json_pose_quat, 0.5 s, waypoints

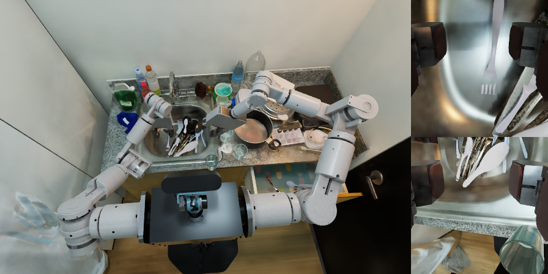R 463 -58 516, 19 45 -87, -11 -87 -47, 81. L 606 209 247, 6 1 -100, -6 -100 -2, 81. Camera -114 -25 1571, 46 -3 -89, -7 -100 0
{"right": {"position": [0.463, -0.058, 0.516], "rotation": [0.238, -0.965, 0.078, -0.079], "gripper": 0.081}, "left": {"position": [0.606, 0.209, 0.247], "rotation": [0.008, -0.999, 0.029, -0.031], "gripper": 0.081}}

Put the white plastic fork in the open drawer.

{"right": {"position": [0.462, -0.057, 0.518], "rotation": [0.237, -0.965, 0.077, -0.080]}, "left": {"position": [0.601, 0.208, 0.246], "rotation": [-0.001, -0.999, -0.016, -0.027], "gripper": 0.077}}
